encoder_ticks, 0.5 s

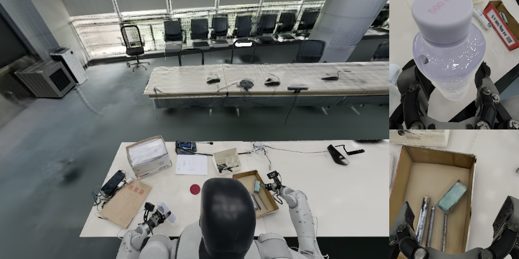R joints -99 -38 113 -99 -32 -28 45, 450 -444 176, 73 32 -60, 38 -92 -2, 120. L joints 143 -60 -118 -121 24 -41 -20, 245 291 165, 70 -62 -35, -41 -76 51, 64. Camera -53 70 1305, 68 2 -73, 1 -100 -2
923,1620,3330,927,1683,1725,2555,120,3679,1369,710,674,2327,1584,1815,64

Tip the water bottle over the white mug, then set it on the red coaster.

923,1620,3330,927,1683,1725,2555,120,3557,1380,796,623,2505,1660,1844,23
